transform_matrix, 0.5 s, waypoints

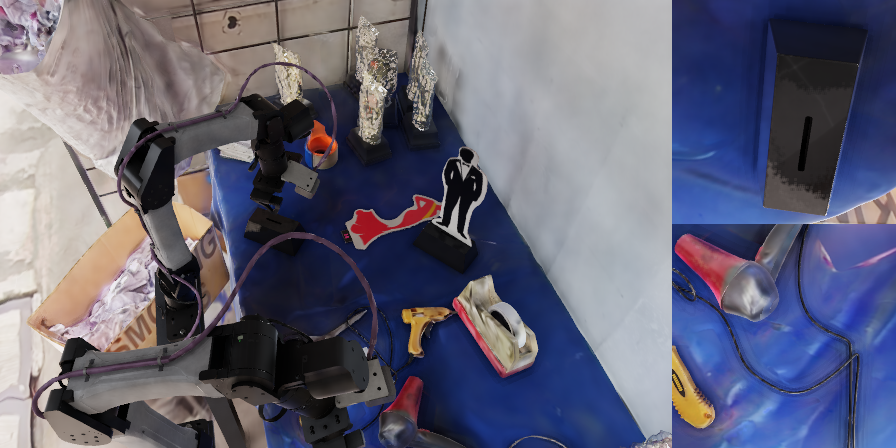R 274 -233 307, 48 -1 -88, 1 -100 1, 90. L 257 333 160, 8 4 -100, -51 -85 -8, 90. Camera 192 -510 1101, 14 61 -78, 98 -22 0
right matrix: 0.877 0.006 0.481 0.274 0.011 -1.000 -0.008 -0.233 0.481 0.012 -0.877 0.307; gripper: 0.090
left matrix: 0.853 -0.515 0.083 0.257 -0.519 -0.854 0.040 0.333 0.050 -0.077 -0.996 0.160; gripper: 0.090

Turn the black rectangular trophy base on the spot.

left matrix: 0.808 -0.589 0.004 0.242 -0.589 -0.808 0.007 0.339 -0.001 -0.008 -1.000 0.140
